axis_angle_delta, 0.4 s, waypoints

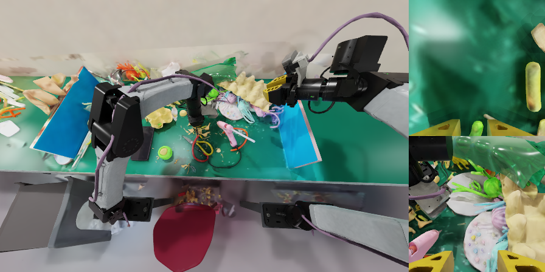R 381 -196 225, 47 74 -48, 84 -55 -1, 29. L 377 58 12, 1 0 -100, -96 -27 -1, 17. Camera 57 -3 550, 42 3 -91, 4 -100 -2

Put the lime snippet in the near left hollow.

right position: 0.0 0.0 0.0; rotation: 0.95 0.32 0.00 0.2; gripper: 2.9
left position: 0.0 0.0 -0.3; rotation: 0.60 0.80 -0.08 0.9; gripper: 1.2
